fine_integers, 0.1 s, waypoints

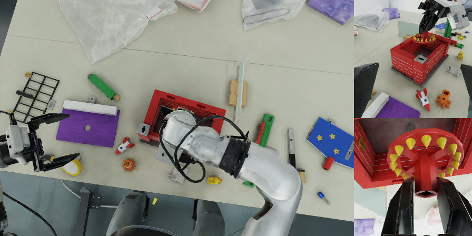R 317 4 131, 39 4 -92, 18 98 12, 20. L 222 230 191, 48 -87 -14, -88 -48 1, 82. Camera 141 -16 837, 24 4 -97, 17 -98 0
31698,423,13140,2804,27252,1155,1990,22193,22998,19110,16991,-9926,14685,8224

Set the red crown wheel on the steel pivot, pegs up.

31867,-113,12317,1707,26307,-321,0,22238,23096,19161,16986,-9745,14761,8260
